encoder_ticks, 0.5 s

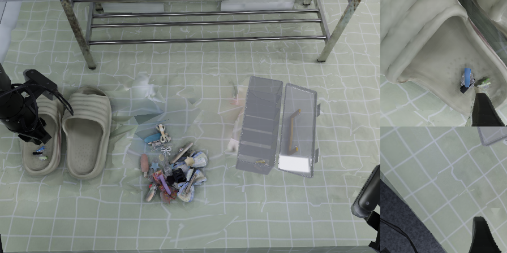R joints -3 41 -35 11 66 -61, 153 -271 161, 39 12 -91, 78 -57 26, 31. L joints 17 101 -73 -3 65 52, 329 382 94, 0 0 -100, -60 -80 0, 24. Camera 9 49 761, 45 0 -89, -1 -100 0
2014,2514,1645,2178,2796,1350,31,2237,3197,1222,2011,2784,2636,24

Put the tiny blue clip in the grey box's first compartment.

2014,2514,1645,2178,2796,1350,30,2271,3229,1232,2011,2763,2671,25
